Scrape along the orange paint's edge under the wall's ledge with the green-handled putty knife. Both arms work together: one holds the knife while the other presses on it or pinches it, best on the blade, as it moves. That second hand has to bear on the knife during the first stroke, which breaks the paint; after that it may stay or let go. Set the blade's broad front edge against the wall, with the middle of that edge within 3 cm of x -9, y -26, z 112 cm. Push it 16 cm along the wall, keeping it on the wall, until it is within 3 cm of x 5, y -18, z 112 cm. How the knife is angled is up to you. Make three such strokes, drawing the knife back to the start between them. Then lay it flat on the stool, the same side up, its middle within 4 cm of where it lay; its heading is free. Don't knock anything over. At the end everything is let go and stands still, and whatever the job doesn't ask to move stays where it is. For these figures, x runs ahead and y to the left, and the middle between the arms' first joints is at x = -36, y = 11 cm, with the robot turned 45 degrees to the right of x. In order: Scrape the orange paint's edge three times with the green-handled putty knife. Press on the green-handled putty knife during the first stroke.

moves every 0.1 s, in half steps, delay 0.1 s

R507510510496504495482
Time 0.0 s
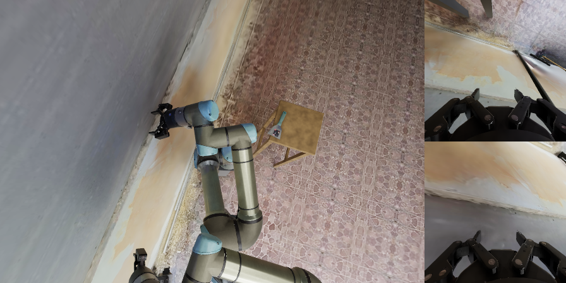C576 R427702321416554504494499400088 L423700182450587501496498400087

R515520523491508492482
R534540544483516484483
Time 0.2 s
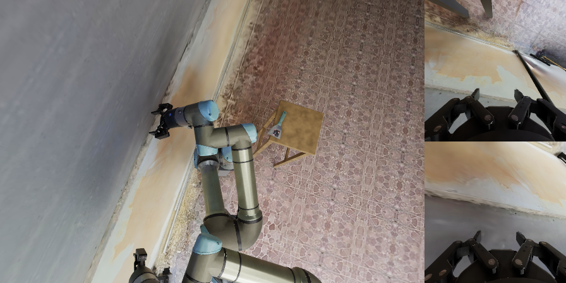C576 R428703323418556505492497400071 L423700182450587501496498400087

R546552557477522480500
R570570573471528471500
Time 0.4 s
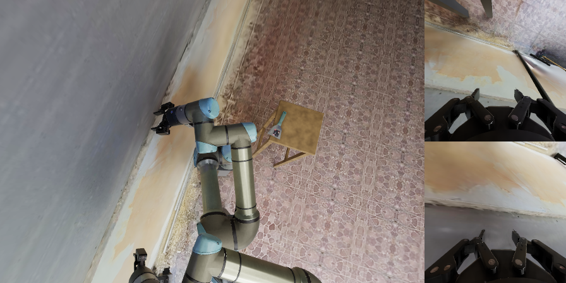C576 R432708327421562506486492401070 L423700182450587501496498400087

R583578582466532468500
R597582588464534469500
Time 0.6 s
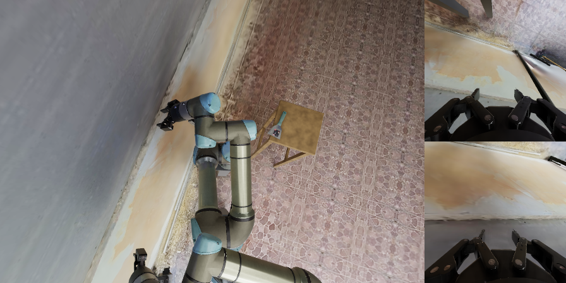C576 R441717336430572506472481406070 L423700182450587501496498400087

R598578584462534472500
R605574579463532475500
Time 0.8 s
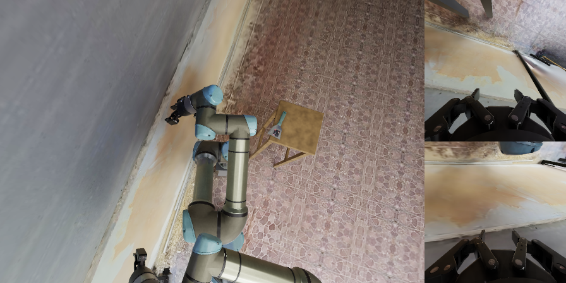C576 R448722342436576505463476410070 L423700182450587501496498400087

R608572576462532476500
R615570570465530479500
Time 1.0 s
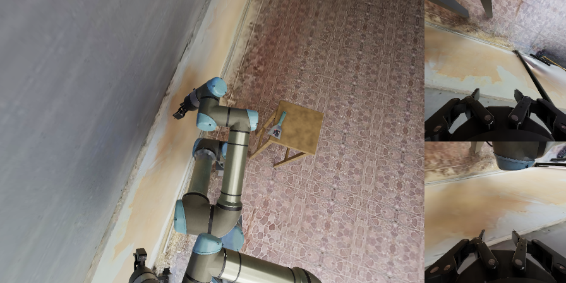C576 R458729349442582502453469418070 L423700182450587501496498400087

R617568565465530479500
R623564562468528482500
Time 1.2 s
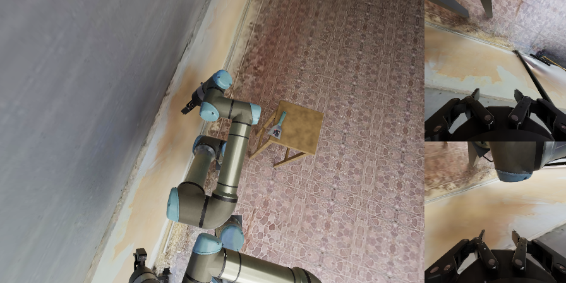C576 R471736356449586497441462429070 L423700182450587501496498400087

R623564557466528483500
R626560552466528485500
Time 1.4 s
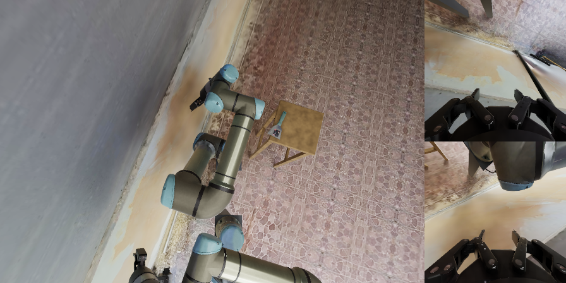C576 R479741360452587493435459436070 L423700182450587501496498400087

R629560549466530485500
R632558544468530484500
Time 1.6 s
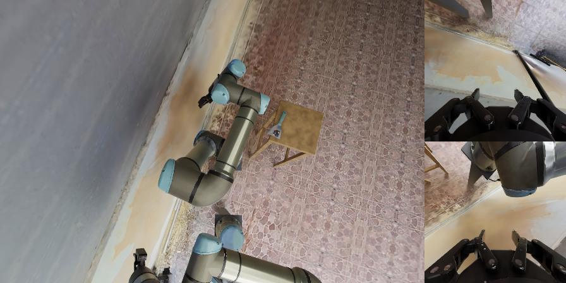C576 R494747366456589487426456449070 L423700182450587501496498400087

R633558542469528486500
R634556537469528486500
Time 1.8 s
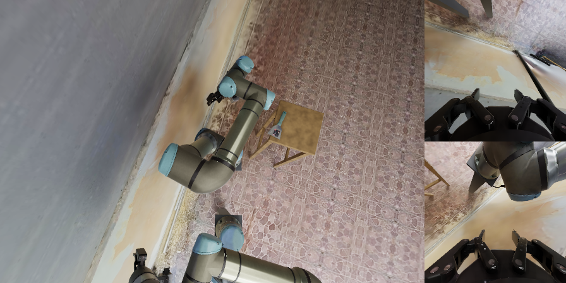C576 R502751369458589483421455458070 L423700182450587501496498400087

R636556537469528488500
R635558533471528488500
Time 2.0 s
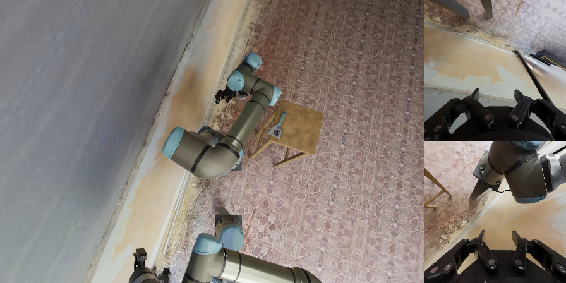C576 R518758373460589477415455472070 L423700182450587501496498400087

R637558532471526488500
R636560529473526487500
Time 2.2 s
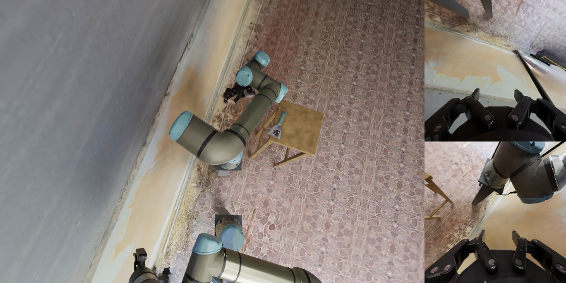C576 R527762375461588473412456481070 L423700182450587501496498400087

R635560527473526487500
R634562523474528489500
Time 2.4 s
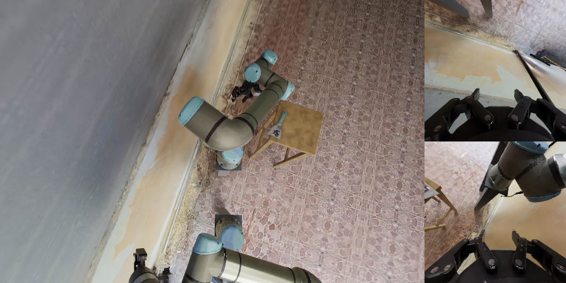C576 R539767377462587469410458492070 L423700182450587501496498400087

R636562522474528489500
R635562520475526487500
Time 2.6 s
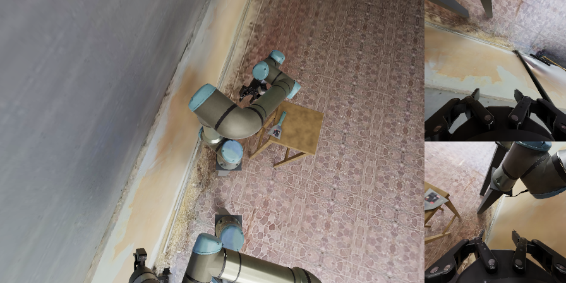C576 R551773379462586465408461503070 L423700182450587501496498400087

R635564518475524487500
R634564515475524487500
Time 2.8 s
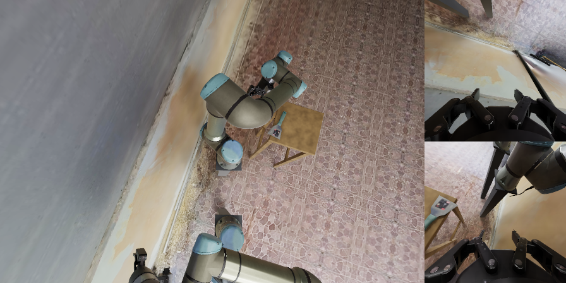C576 R563778381464585461407466513070 L423700182450587501496498400087

R635566512475524487500
R636566510477524486500
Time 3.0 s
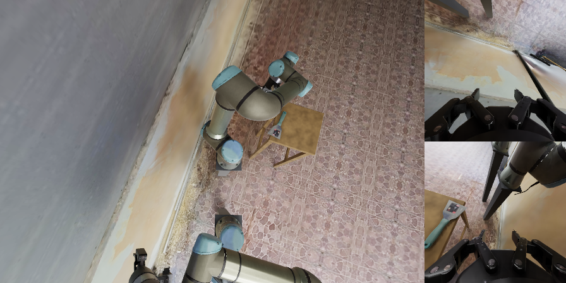C576 R575784382464583457407471522070 L423700182450587501496498400087

R636566508477522486500
R637566503476522484500
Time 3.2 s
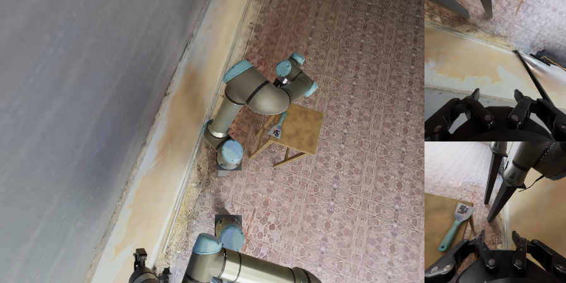C576 R588790383464581454408477531070 L423700182450587501496498400087

R635568499474520483500
R622562495476516484500
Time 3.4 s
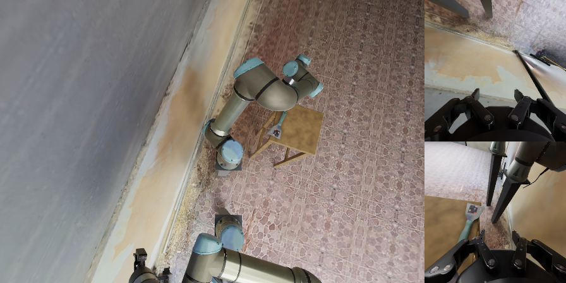C576 R600796383466580450409485538070 L423700182450587501496498400087

R611556494479512485500
R586544493484510488500
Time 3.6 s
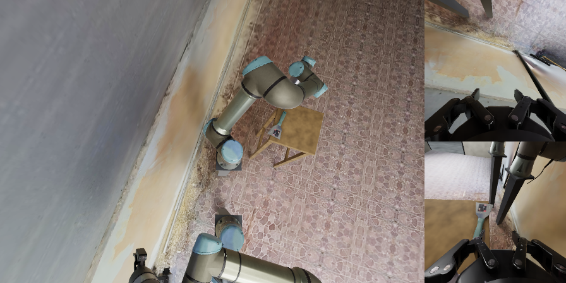C576 R610801383467578446410492543070 L423700182450587501496498400087

R573538493486508489500
R546526493492506494500
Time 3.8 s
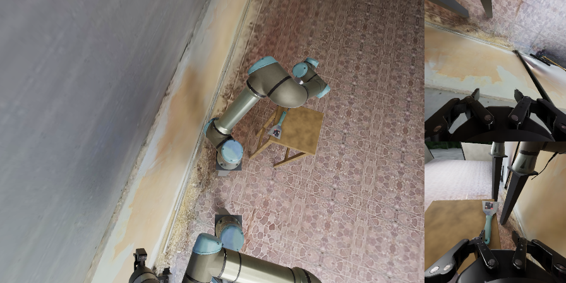C576 R617805382468576444411497546070 L423700182450587501496498400087

R534518494494504495500
R516508497
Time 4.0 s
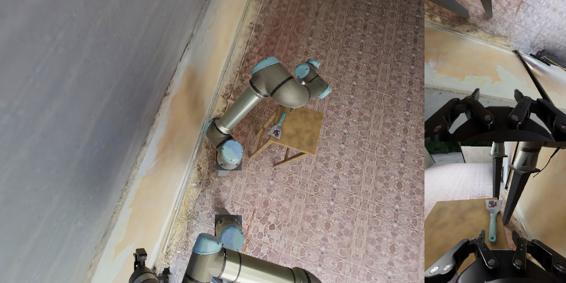C576 R620807382469576443412499547070 L423700182450587501496498400087

R508504500
hold
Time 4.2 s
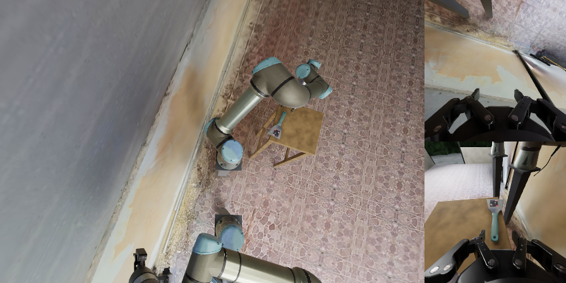C576 R621807381469576442412500547070 L423700182450587501496498400087

hold
R496514487
R494526473
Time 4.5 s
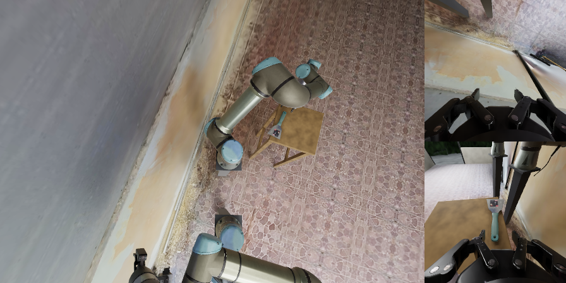C576 R621808380469576442412500547070 L423700182450587501496498400087

R487542458
R486546454
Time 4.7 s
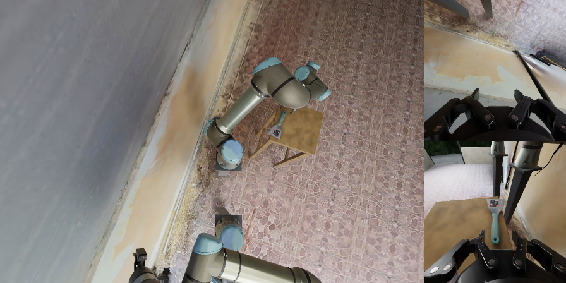C576 R620811378469575442412500547070 L423700182450587501496498400087

R484544459500502500476
R485538465500502500476
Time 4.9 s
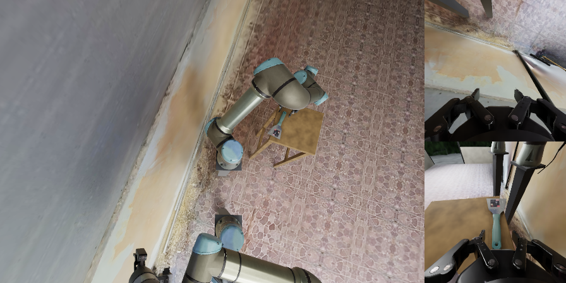C576 R618816373468575442412500548061 L423700182450587501496498400087

R491526478500500500477
R493518483500500500494
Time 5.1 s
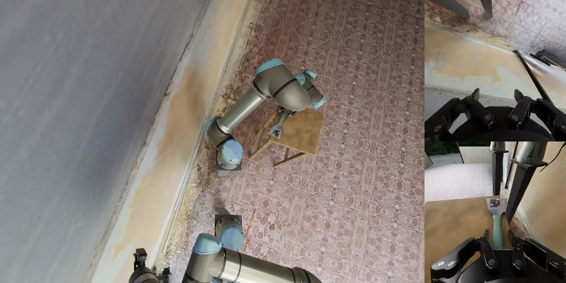C576 R618819371468575442412500548046 L423700182450587501496498400087

R496508495
R497504497
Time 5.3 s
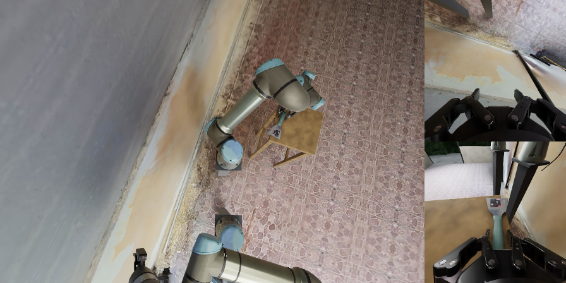C576 R617819370468575442412500548046 L423700182450587501496498400087

hold
hold
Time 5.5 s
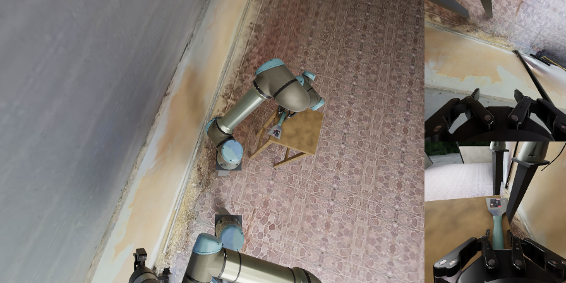C576 R617819370468575442412500548046 L423700182450587501496498400087

R500504500
R500506500
R500506500
R500506500
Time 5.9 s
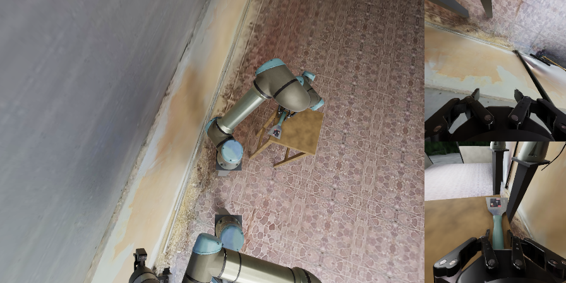C576 R617820370468575442412500548046 L423700182450587501496498400087

hold
R500504500
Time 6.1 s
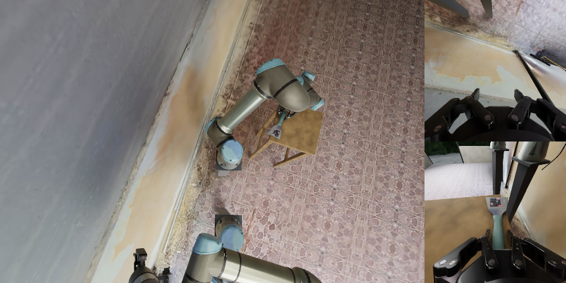C576 R617820370468575443412500548046 L423700182450587501496498400087

R500504500
R500506500
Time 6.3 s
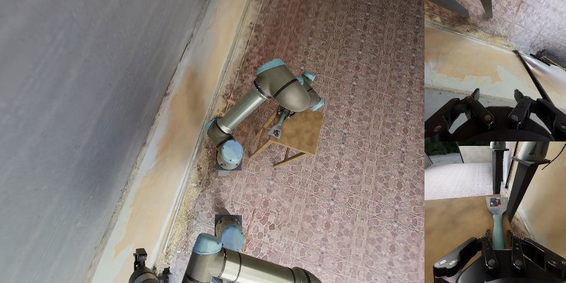C576 R617821370468575442412500548046 L423700182450587501496498400087

R500506500
R500500500
hold
R500498500
R498496501
R498494501
R499492502
R501494502
R501494502
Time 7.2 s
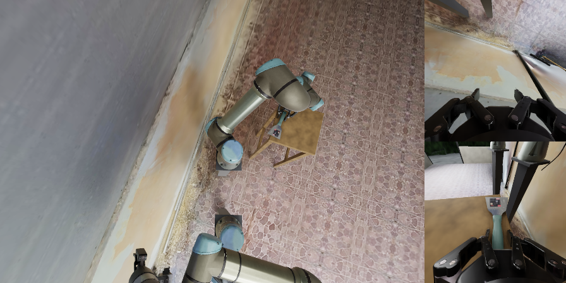C576 R617820370468575442412499548046 L423700182450587501496498400087

R502496501
R502496501
hold
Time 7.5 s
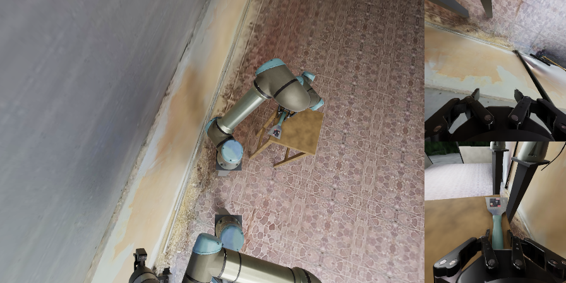C576 R617820370468575442412500548046 L423700182450587501496498400087

R502496501
R501494502
R500494500500500500460
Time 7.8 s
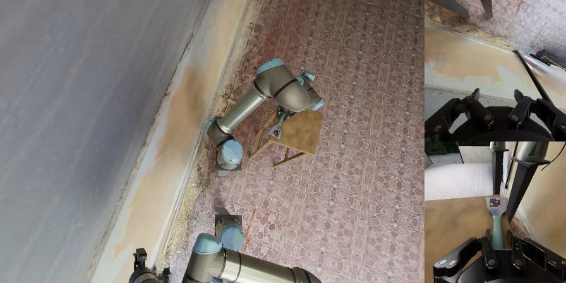C576 R617819371468575443412500548046 L423700182450587501496498400087

R500496500500500500460
R500500500500500500460
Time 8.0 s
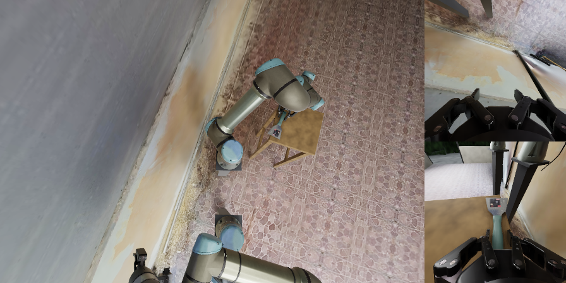C576 R617819371468575443412500548028 L423700182450587501496498400087

R500500500500500500473
R500500500500500500474
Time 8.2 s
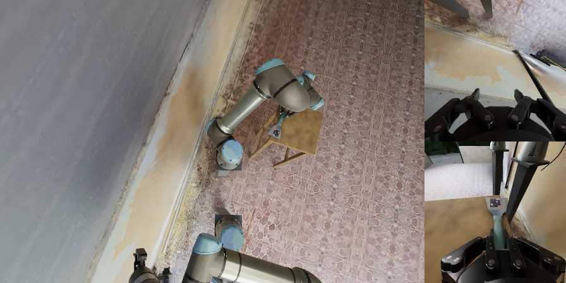C576 R617819371468575443412500548026 L423700182450587501496498400087

R500500500500500500474
R500500500500500500474
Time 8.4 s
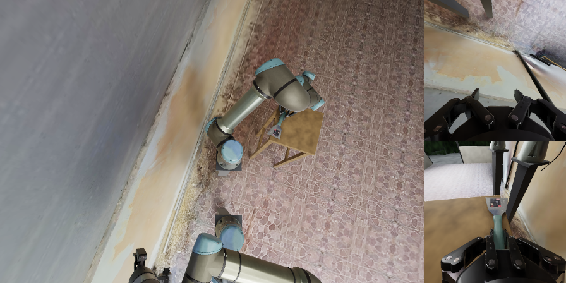C576 R617819371468575443412500548026 L423700182450587501496498400087

hold
R500484500
R500468500
R486438502499502498490
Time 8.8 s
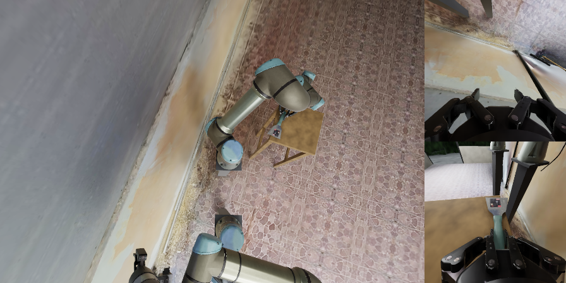C576 R617817371468575443412500548026 L423700182450587501496498400087

R474420504501502496490
R426424510503508489490
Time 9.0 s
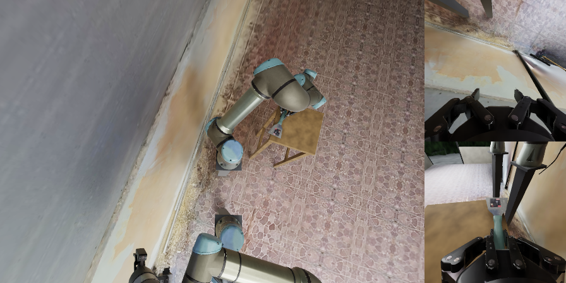C576 R615810371469576443413501549026 L423700182450587501496498400087

R389444512504512484490
R358462513504516480490
